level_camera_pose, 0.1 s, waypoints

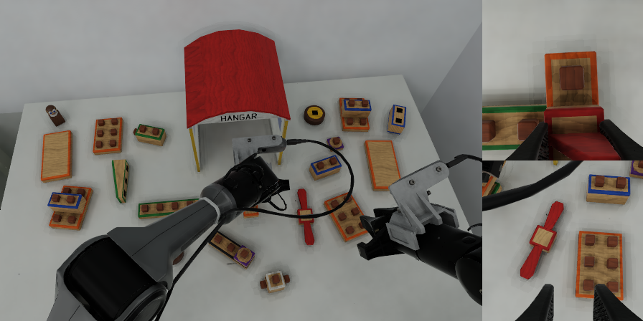R 218 582 229, -28 77 57, 90 0 44, 25. L 17 708 340, -3 94 35, 100 -1 10, 30. Camera 772, 0 86 51, 100 0 0
R554646307472577557590500544025 L504677335497594535600499510030

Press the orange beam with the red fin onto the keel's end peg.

R554646307472578556590500544027 L505678333497594534600500510000
